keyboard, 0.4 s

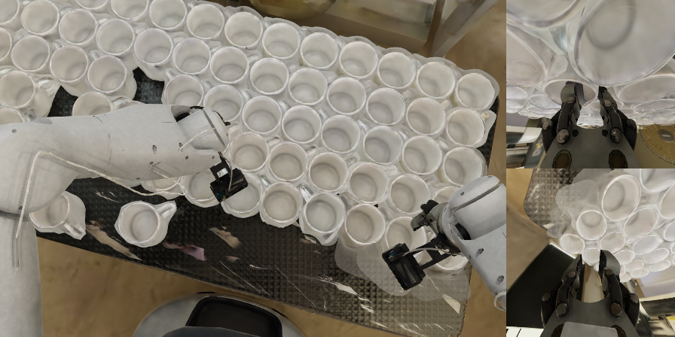R 320 937 68, 0 100 0, -53 0 85, 30. L -118 1059 248, -8 98 17, -85 2 -53, 20. Camera 1144, 0 98 19, 100 0 0

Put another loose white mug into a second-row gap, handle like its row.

L> f1 s1 x7
